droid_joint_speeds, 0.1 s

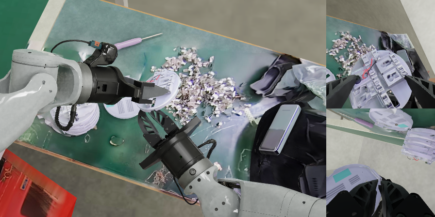R joints -23 -60 -31 -92 -131 30 40, 478 75 134, 71 71 -1, -68 68 -25, 8. L joints 33 -40 -26 -89 -107 45 2, 514 63 166, 32 -74 -59, -41 -67 62, 75. Camera 101 -13 1062, 38 5 -92, 13 -99 0

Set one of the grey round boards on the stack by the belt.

[0.00, 0.00, 0.00, 0.00, 0.00, 0.00, 0.00, 1.00, 0.01, 0.02, -0.01, -0.02, -0.04, -0.02, 0.03, 0.55]
